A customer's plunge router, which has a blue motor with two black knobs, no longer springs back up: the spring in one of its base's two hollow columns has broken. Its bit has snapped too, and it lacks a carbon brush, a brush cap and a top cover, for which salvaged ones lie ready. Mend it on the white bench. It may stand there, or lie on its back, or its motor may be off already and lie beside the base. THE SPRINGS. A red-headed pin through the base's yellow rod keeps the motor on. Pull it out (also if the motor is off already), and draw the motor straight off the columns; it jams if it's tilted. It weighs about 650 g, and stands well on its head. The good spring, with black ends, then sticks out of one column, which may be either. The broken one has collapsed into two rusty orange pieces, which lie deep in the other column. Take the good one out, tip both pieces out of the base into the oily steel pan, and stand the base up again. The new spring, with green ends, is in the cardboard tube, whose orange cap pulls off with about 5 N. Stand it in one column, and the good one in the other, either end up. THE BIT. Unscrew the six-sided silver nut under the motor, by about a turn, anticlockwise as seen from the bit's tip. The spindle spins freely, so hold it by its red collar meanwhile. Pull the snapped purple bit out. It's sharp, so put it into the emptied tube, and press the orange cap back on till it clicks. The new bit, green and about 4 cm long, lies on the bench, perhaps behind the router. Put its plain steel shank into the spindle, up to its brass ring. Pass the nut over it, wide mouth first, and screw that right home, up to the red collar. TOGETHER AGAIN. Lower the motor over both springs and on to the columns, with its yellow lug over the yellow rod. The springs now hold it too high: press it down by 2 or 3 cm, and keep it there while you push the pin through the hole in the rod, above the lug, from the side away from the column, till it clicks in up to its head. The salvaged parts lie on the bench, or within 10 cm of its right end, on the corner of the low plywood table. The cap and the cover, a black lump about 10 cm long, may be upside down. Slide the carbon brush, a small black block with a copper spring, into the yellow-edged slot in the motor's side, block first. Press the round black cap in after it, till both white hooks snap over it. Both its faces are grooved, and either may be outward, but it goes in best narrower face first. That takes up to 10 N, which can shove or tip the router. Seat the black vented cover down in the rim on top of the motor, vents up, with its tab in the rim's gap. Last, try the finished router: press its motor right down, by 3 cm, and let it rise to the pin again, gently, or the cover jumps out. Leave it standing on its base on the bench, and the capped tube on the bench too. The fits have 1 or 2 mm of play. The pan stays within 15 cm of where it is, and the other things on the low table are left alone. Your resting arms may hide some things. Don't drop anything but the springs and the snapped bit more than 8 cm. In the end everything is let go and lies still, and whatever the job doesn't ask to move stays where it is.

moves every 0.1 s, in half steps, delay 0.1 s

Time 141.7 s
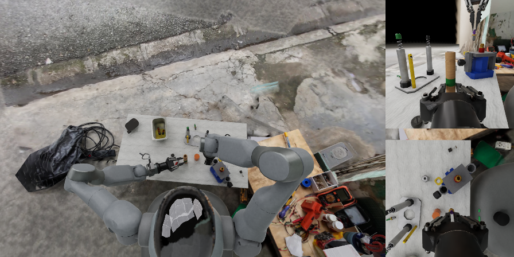C567 R521783315499600501493501400008e569638279 L493818326592520534535500406025e372730280

R432504526e467524536
R432504526e470526537
R428504526
R432504526
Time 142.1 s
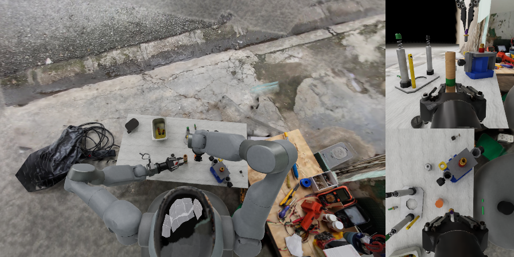C567 R507783320499600501493501400008e561642286 L493818326592520534535500406025e372730280

R433504523
R437504518
R445504516
R455504513
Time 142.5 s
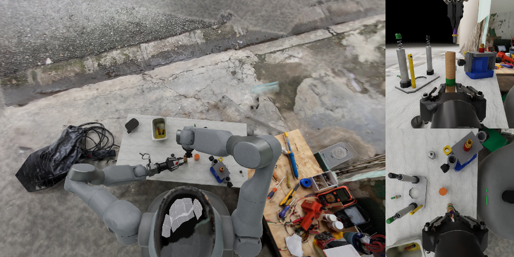C567 R495784325499600501493501400008e553646290 L493818326592520534535500406025e372730280

R471502509
R486512503
R496520500
R498522496
